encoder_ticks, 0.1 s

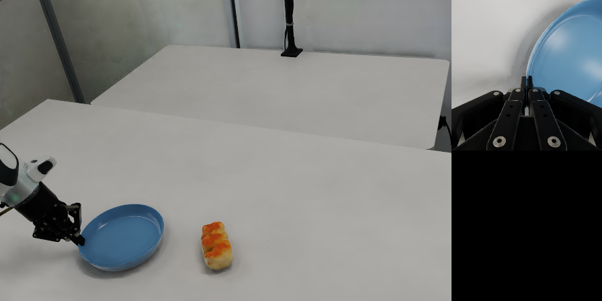R joints 21 -9 6 -151 -36 139 18, 409 134 33, 22 -32 -92, 56 -73 39, 3. Camera -12 -619 736, 67 49 -55, 51 -85 -13
2287,1941,2118,333,1635,3631,2256,3

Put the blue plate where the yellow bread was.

2281,1951,2120,326,1604,3653,2288,35
